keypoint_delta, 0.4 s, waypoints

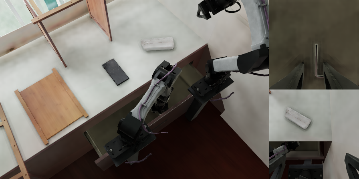R 297 694 693, -25 89 38, 81 -2 58, 90. L 146 1353 503, -1 100 0, 100 1 9, 29. Camera 1013, 0 90 43, 100 0 0

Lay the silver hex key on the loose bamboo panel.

R500500500 L502502502485500500517500503
